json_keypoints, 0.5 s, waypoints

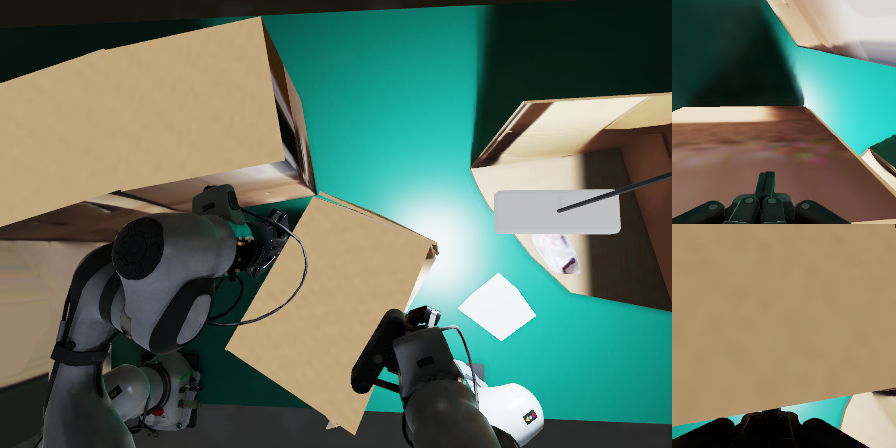R 237 -252 505, 38 15 -91, 84 -47 28, 0. L 367 -34 473, 8 -25 -96, 86 -46 20, 1. Camera 320 -211 1257, 10 10 -99, 1 -99 -10
{"right": {"points": [190.5, -270.0, 614.3, 228.2, -247.5, 502.2, 244.9, -257.0, 507.7]}, "left": {"points": [356.7, -3.8, 588.6, 375.7, -39.2, 475.0, 358.0, -29.6, 470.9]}}

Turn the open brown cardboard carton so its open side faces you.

{"right": {"points": [177.6, -245.8, 612.7, 222.3, -221.0, 503.7, 237.3, -233.1, 508.9]}, "left": {"points": [360.3, -39.1, 607.7, 372.0, -80.9, 495.4, 356.8, -68.7, 491.0]}}
